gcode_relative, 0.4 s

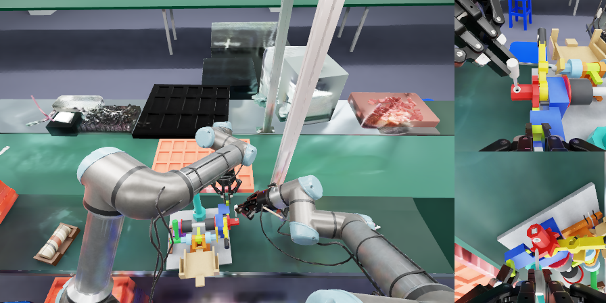R 409 -11 150, 13 69 -71, -91 37 19, 12. L 474 40 99, -67 -9 -73, -14 99 0, 14. Camera -59 10 974, 68 4 -73, 5 -100 0

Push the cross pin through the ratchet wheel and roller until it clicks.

T1 G91 G1 X-1.1 Y-0.2 Z-3.7 A0.0 B0.0 C0.0 S0.0
T2 G91 G1 X0.0 Y0.0 Z0.0 A0.0 B0.0 C0.0 S0.0
